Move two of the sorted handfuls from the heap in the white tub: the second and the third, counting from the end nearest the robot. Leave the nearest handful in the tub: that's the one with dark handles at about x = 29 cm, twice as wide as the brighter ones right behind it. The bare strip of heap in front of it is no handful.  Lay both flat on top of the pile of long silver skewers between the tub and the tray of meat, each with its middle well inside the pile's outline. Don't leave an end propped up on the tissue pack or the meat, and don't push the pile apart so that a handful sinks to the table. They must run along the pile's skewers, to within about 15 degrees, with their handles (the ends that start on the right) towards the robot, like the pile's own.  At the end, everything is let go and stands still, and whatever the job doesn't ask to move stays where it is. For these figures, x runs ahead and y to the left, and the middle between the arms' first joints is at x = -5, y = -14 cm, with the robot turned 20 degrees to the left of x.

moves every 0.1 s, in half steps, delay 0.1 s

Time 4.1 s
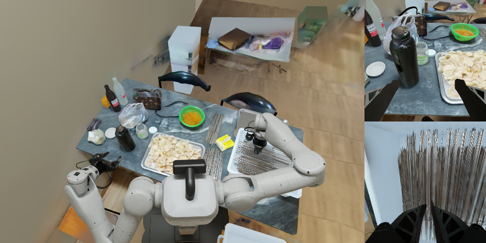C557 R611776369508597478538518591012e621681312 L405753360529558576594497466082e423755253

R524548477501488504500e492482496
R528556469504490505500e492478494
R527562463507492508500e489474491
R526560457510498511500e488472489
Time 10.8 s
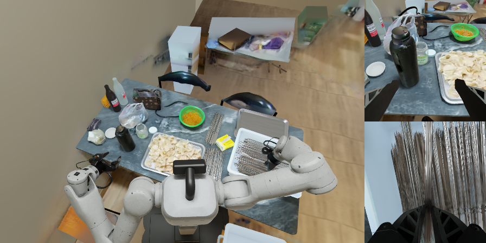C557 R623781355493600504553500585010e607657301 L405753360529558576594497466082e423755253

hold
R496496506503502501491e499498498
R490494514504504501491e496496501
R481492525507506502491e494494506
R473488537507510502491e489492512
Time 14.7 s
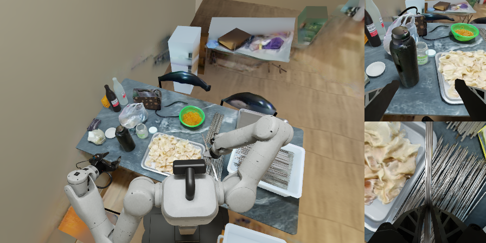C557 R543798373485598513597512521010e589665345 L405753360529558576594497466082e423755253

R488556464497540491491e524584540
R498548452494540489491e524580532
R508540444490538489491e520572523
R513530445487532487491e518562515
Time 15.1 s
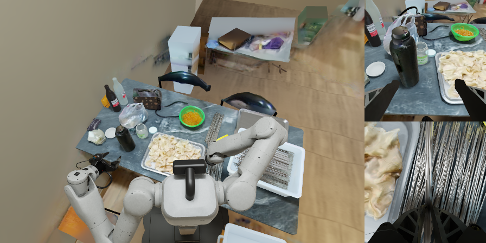C557 R543809366497599514600504492010e593681352 L405753360529558576594497466082e423755253

R512520454490524489491e512548511
R504512469494514494491e506528506
R499506485497506499491e503512501
hold
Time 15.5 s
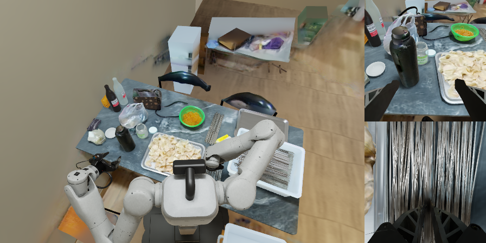C557 R545813358506600508597496477010e595689355 L405753360529558576594497466082e423755253

hold
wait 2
R500508500
R500514500
R500516500e514528497
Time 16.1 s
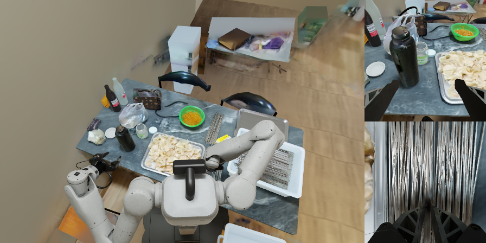C557 R545813358505600508597497476010e596691355 L405753360529558576594497466082e423755253

R500516500e518530496
R499516498
R500508500
R501504502
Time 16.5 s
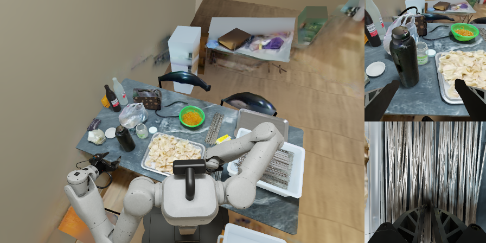C557 R545816358506600508597496476010e597695355 L405753360529558576594497466082e423755253

R501504502
R501504502500500500514
R501502502500500500507e506508498
Re506506498
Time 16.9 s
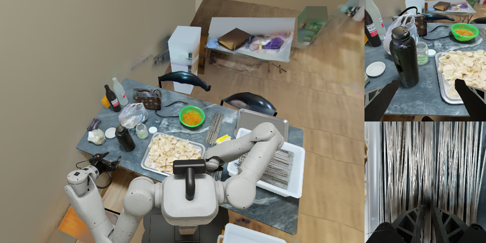C557 R545817358506600508597497476015e597695355 L405753360529558576594497466082e423755253

hold
hold
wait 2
R500494500
R500488500
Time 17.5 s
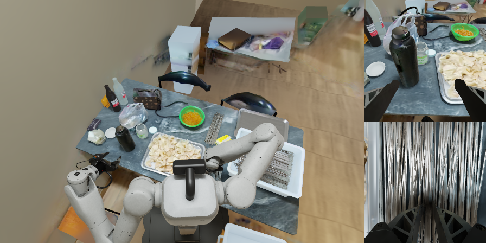C557 R545817358506600508597497476017e598696354 L405753360529558576594497466082e423755253

R500478500
R500472500
R498474501
R498486501e515502488
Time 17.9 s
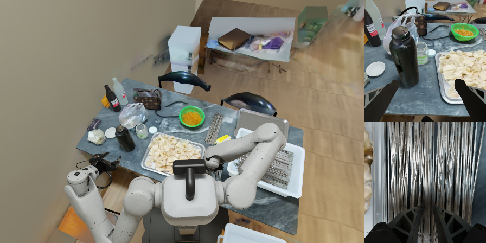C557 R545813358506600508597496476017e599694353 L405753360529558576594497466082e423755253

R500494500e512508492
hold
hold
hold
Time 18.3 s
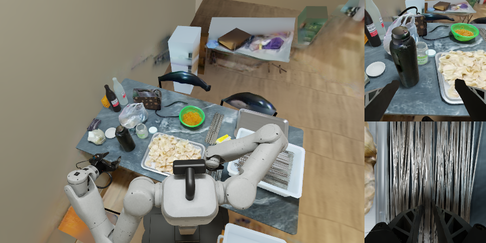C557 R545811358506600508597497476017e600693352 L405753360529558576594497466082e423755253

hold
R496498506503494501500e498496501
R488492525510482503500e489480504
R479482550519466506500e475456507
R473472562523450507500e465434503
R475462562525436504500e455418499
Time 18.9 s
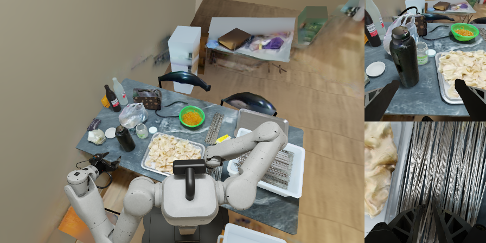C557 R541809365499598518600502495017e597688352 L405753360529558576594497466082e423755253

R485454554523428500500e447404488
R507450538518426492500e440394474
R535450522511428482500e436392461
R566448507503434472500e435396446
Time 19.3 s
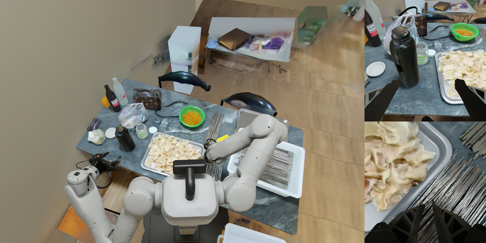C557 R538800374487595527588499547017e586669349 L405753360529558576594497466082e423755253

R597446498498444465500e436402435
R616442492493456462500e437414428
R623440488491470461500e446430428
R612440489492482465500e454446433
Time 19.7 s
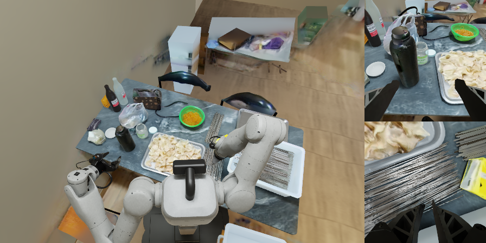C557 R557790372501598520560484578017e574651337 L405753360529558576594497466082e423755253

R589450488495490472500e465462447
R555466494497496484500e478478465
R522486497e490490484
R506496500
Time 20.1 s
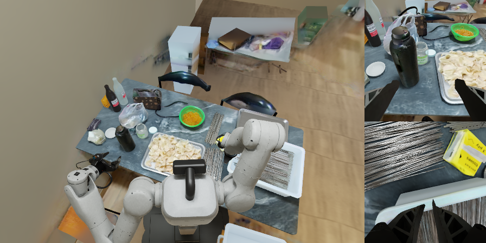C557 R572781369516597516551478583017e568644328 L405753360529558576594497466082e423755253

hold
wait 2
R502498506e503500497
R506494517503498503500e515500495
R511490532508498510500e532502489
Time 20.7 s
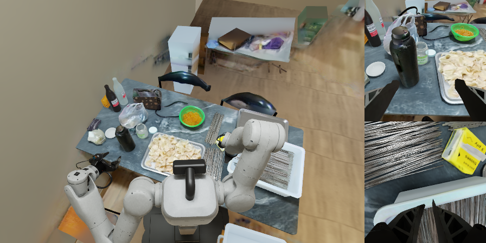C557 R573781370516597517551478583017e569644328 L405753360529558576594497466082e423755253

R521486543509498514500e550506485
R536486549507498514500e563510480
R550486548507498514500e573516477
R565490541507496514500e579522473
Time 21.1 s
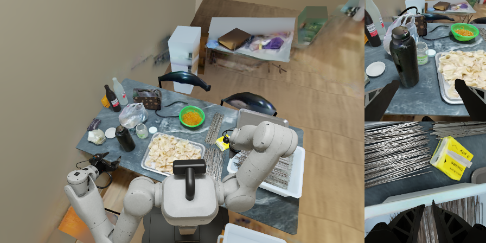C557 R578779378506597521550478584017e579645324 L405753360529558576594497466082e423755253

R579496528506496513500e583528470
R592508509501496510500e584536467
R600522489497496510500e582544468
R602536471494496506500e577550467
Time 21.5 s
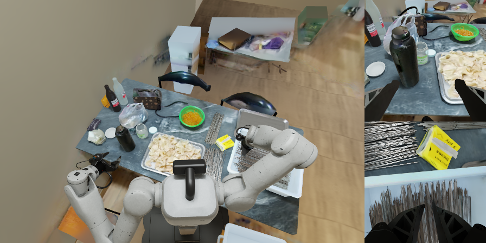C557 R595779382497597523546481586017e595652318 L405753360529558576594497466082e423755253

R600546453489496504500e571552467
R589554438487494505500e564554470
R580558430484494503500e554552473
R566556429484494501500e545550478
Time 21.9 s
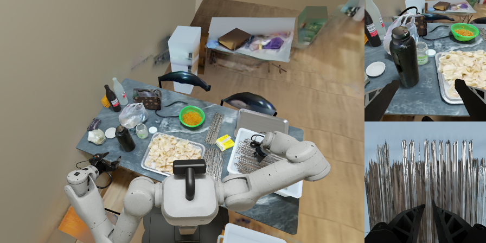C557 R614789371493599514542490590017e609662312 L405753360529558576594497466082e423755253

R551548438486496503500e534542482
R534538450488496502500e525532487
R521522469492498501500e514520493
R507508489e505508496
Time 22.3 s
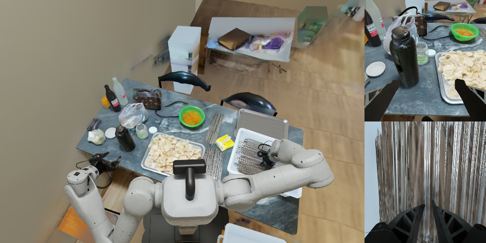C557 R624798359492600504538500592017e616670309 L405753360529558576594497466082e423755253

hold
hold
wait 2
R500504500
R500506500
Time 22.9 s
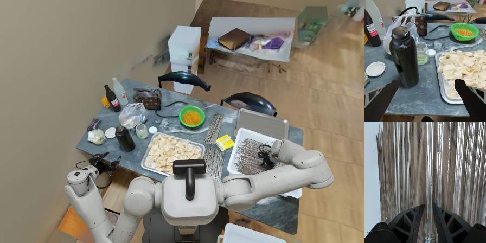C557 R624799358492600503538500592017e616671309 L405753360529558576594497466082e423755253

R500508500
R501508502
R501506502
R501504502
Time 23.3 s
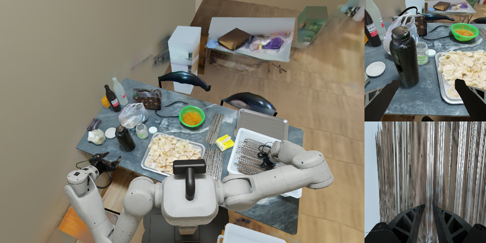C557 R624800358492600503538501592017e617672309 L405753360529558576594497466082e423755253

R501504502
R500506500
R502506499
R502506499
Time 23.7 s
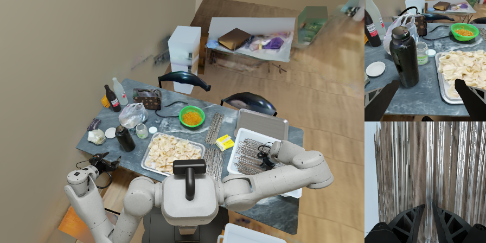C557 R624801358492600503538500592017e617672309 L405753360529558576594497466082e423755253

R501506502
R501506502
R501504502
R500504500
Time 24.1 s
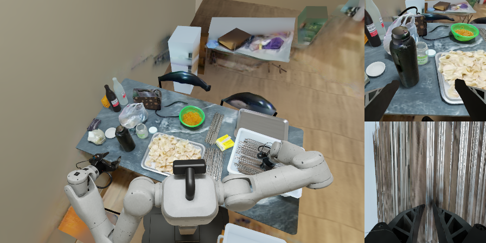C557 R624802358492600503538501592017e618673309 L405753360529558576594497466082e423755253

R499504498
R499506498
R499504498
hold
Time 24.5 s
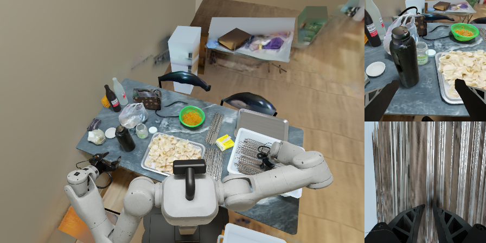C557 R624803358492600503538500592017e618673309 L405753360529558576594497466082e423755253

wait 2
R500504500
R499506498
R499506498
R499504498
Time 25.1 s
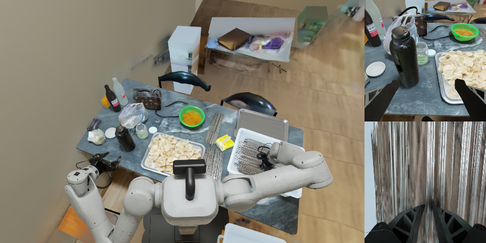C557 R624804358492600503538500592017e618674309 L405753360529558576594497466082e423755253

R499502498500500500484
R502500499500500500484
R500500500500500500491
R499500498500500500490
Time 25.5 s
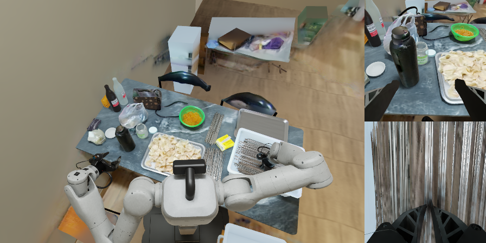C557 R624804358492600503538500592011e618674309 L405753360529558576594497466082e423755253

R499500498500500500490
R500494500
R500488500
R501478502
R501472502
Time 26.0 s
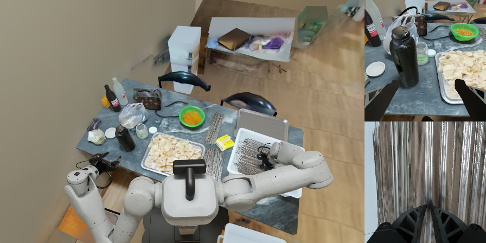C557 R624802357492600503538500592011e618673309 L405753360529558576594497466082e423755253

R501468502
R499468503
R499468503
R499468503
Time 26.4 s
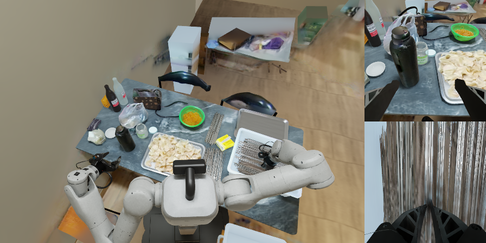C557 R624797357492600503538500592011e615669308 L405753360529558576594497466082e423755253

R501474502
R501474502
R501472502500504500490
R499468504
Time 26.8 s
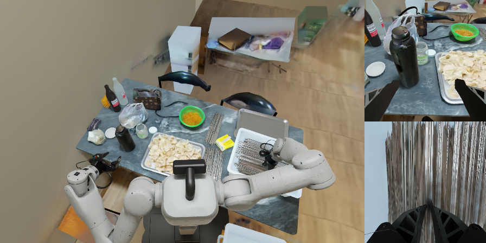C557 R624791357492600503539501592011e613665306 L405753360529558576594497466082e423755253

R501468502502504499490
R501474502
R501474502500512500490
R499472503500520500490
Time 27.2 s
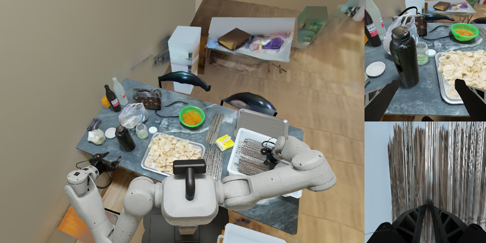C557 R624786357492600503542500591011e611662304 L405753360529558576594497466082e423755253

R501468502502522499490
R501476502500516500490
R501488502
R501496504
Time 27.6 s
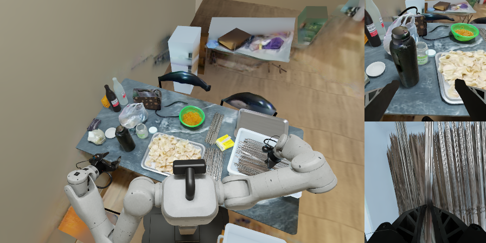C557 R624781357492600504554501584011e609659302 L405753360529558576594497466082e423755253

hold
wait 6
R497498503e498498501
R490496514504504501490e497496503
R478492529507508502490e494494508
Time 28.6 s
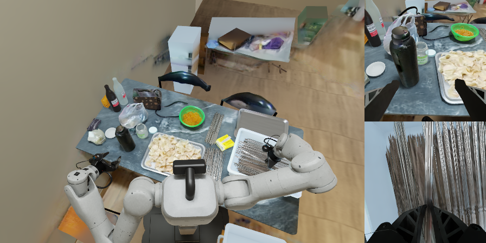C557 R624781359492600505554500584011e608659303 L405753360529558576594497466082e423755253

R465490540508512504490e490492514
R454488550508514506490e488490519
R447486554508516506490e485488524
R439486557508518506490e481486525
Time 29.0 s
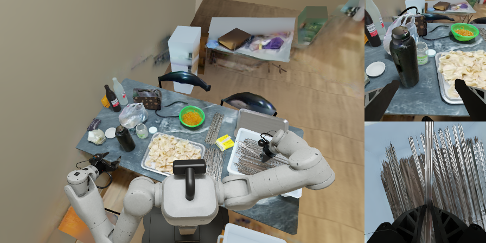C557 R616778368490599512563497577011e606657305 L405753360529558576594497466082e423755253

R430488554506520506490e479486531
R421492548503520508490e478488533
R416494539501520508490e476488534
R413498530496520508490e474490534
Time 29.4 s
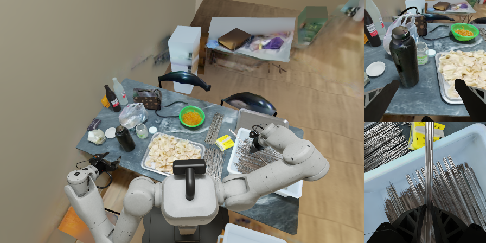C557 R601775379487597518576498566011e602654312 L405753360529558576594497466082e423755253

R410504516492520507490e474490536
R408508504490520508490e473492537
R408512491486518507490e473494537
R411516480483514506490e474498536
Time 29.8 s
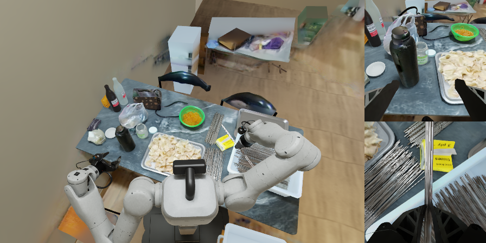C557 R583775382484598515585506552011e596652319 L405753360529558576594497466082e423755253

R416516470480512505490e476498536
R421516461480512503490e477500531
R429514461480508503490e480500528
R440512459482506502490e483502525
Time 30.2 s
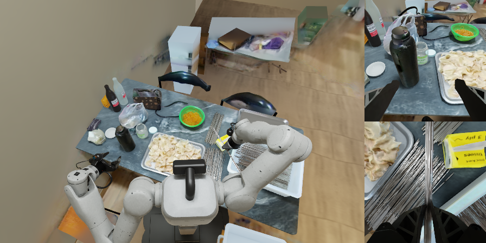C557 R566778376482598503590515541011e591652325 L405753360529558576594497466082e423755253

R454510465485504501490e486502520
R466508469488502502490e488502515
R481506481492502501490e492502509
R493502492e497500503
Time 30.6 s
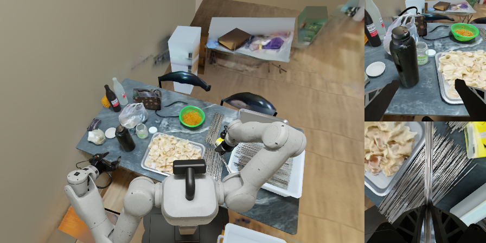C557 R557780370480598494591521536011e589652329 L405753360529558576594497466082e423755253

hold
hold
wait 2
R496506501503500501490e503504503
R484520508505500502490e505512515
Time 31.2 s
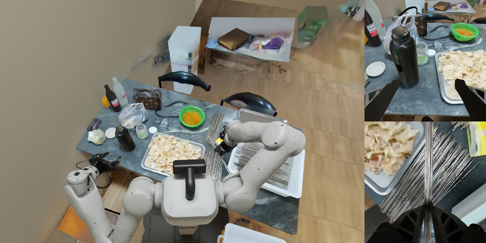C557 R556780370480598494591521535011e588652330 L405753360529558576594497466082e423755253

R465536514508502504490e507524532
R448550516512506504490e509536544
R439560513512512504490e511546551
R437566507510518505490e513558557
